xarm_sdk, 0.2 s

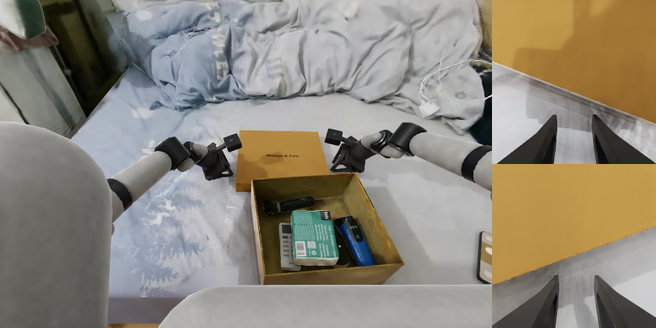R 602 -229 40, 27 41 -87, 93 -35 12, 30. L 588 113 34, 30 -54 -79, -93 -34 -12, 30. Base. Camera 65 59 602, 70 0 -72, 0 -100 0
right.set_servo_cartesian([602.2, -228.8, 40.0, 171.9, -28.4, 73.0])
right.set_gripper_position(283)
left.set_servo_cartesian([588.4, 113.0, 34.1, -171.0, -36.9, -75.6])
left.set_gripper_position(281)
base.move(0.0, 0.0, 0.0)

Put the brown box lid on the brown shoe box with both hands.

right.set_servo_cartesian([600.8, -227.8, 38.0, 168.3, -25.6, 84.0])
right.set_gripper_position(462)
left.set_servo_cartesian([602.1, 113.3, 33.5, -167.9, -30.5, -86.4])
left.set_gripper_position(450)
